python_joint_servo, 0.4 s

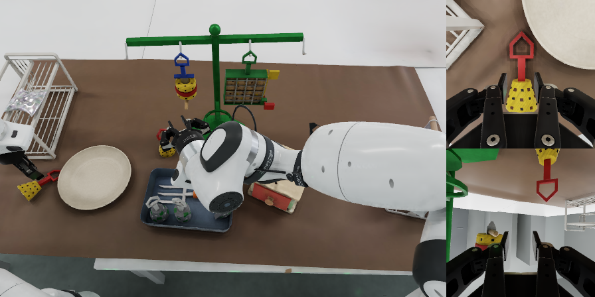R joints 45 12 7 -116 -120 151 -50, 475 146 192, 83 42 -37, -47 88 -4, 36. L joints -28 -27 48 -151 26 130 45, 368 578 71, 0 0 -100, -65 -76 0, 38. Camera -14 -2 856, 52 2 -85, 3 -100 0
right.servo_j([0.788, 0.208, 0.124, -2.033, -2.101, 2.637, -0.869])
right.gripper.move(0.036)
left.servo_j([-0.486, -0.470, 0.835, -2.634, 0.445, 2.270, 0.781])
left.gripper.move(0.038)

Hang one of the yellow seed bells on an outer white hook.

right.servo_j([0.727, 0.279, 0.152, -2.015, -2.535, 2.819, -0.554])
